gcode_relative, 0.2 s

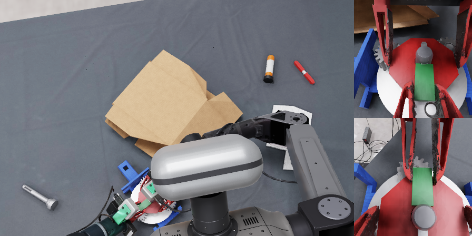R 211 102 62, -34 64 -69, 87 49 2, 82. L 187 145 70, 39 -75 -54, -89 -46 0, 20. Camera -26 80 1287, 36 -8 -93, -22 -98 0

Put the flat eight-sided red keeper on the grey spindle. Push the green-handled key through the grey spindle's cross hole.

T1 G91 G1 X0.0 Y0.0 Z0.0 A0.0 B0.0 C0.0 S41.2
T2 G91 G1 X-0.3 Y0.2 Z-0.5 A0.0 B0.0 C0.0 S0.0
